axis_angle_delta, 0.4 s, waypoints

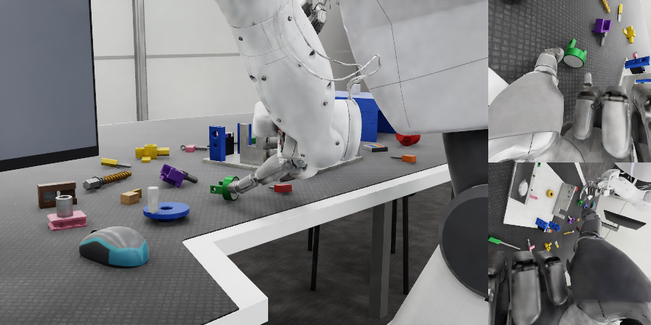R 460 -213 266, -51 41 -76, -86 -15 50, 96, tips -67 -43 196, -66 -157 195, -28 -79 94, -8 -80 88, 11 -86 81. L 235 254 38, 90 28 -33, 30 -95 3, 53, tips -54 69 193, -55 135 194, -26 85 90, -5 87 85, 13 92 75. Camera -397 926 251, 67 -72 -20, -73 -68 0

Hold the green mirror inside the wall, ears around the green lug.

right position: 0.0 0.0 0.0; rotation: 0.60 0.02 0.80 0.1
left position: 2.7 0.7 -1.1; rotation: -0.22 0.75 0.62 0.8; gripper: 5.4; thumb: 0.0 0.0 0.0
